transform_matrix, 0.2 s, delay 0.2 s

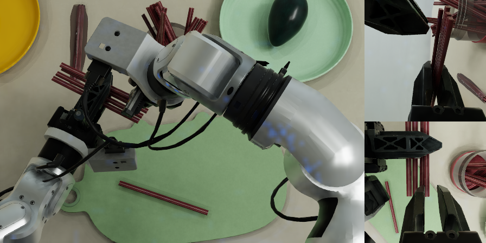R 336 43 125, 21 37 -91, 89 -46 2, 14. L 363 90 104, 89 -45 -2, -1 1 -100, 5. Camera 26 -20 833, 36 2 -93, 0 -100 -2
right matrix: 0.407 0.889 0.209 0.336 0.810 -0.457 0.367 0.043 0.422 0.020 -0.906 0.125; gripper: 0.014
left matrix: -0.448 -0.014 0.894 0.363 -0.894 0.010 -0.448 0.090 -0.003 -1.000 -0.017 0.104; gripper: 0.005

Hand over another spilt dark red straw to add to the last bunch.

right matrix: 0.407 0.893 0.192 0.332 0.808 -0.450 0.379 0.047 0.425 0.001 -0.905 0.116; gripper: 0.013
left matrix: -0.448 -0.014 0.894 0.363 -0.894 0.011 -0.448 0.090 -0.003 -1.000 -0.018 0.104; gripper: 0.000
